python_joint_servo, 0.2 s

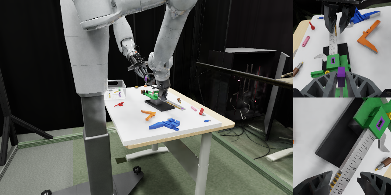R joints 16 -76 -57 -111 31 21 -2, 377 16 87, 32 39 -86, 56 66 50, 38. L joints -45 -51 107 -114 -55 -43 -2, 320 200 169, 22 -72 -66, -97 -10 -22, 9. Camera -75 -883 422, 33 89 -32, 94 -35 0
right.servo_j([0.271, -1.322, -0.990, -1.938, 0.548, 0.359, -0.038])
right.gripper.move(0.038)
left.servo_j([-0.785, -0.885, 1.876, -1.981, -0.956, -0.756, -0.042])
left.gripper.move(0.009)

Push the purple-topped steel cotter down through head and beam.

right.servo_j([0.273, -1.319, -0.996, -1.939, 0.545, 0.360, -0.037])
right.gripper.move(0.039)
left.servo_j([-0.520, -0.817, 1.607, -1.776, -1.242, -0.847, -0.300])
left.gripper.move(0.000)
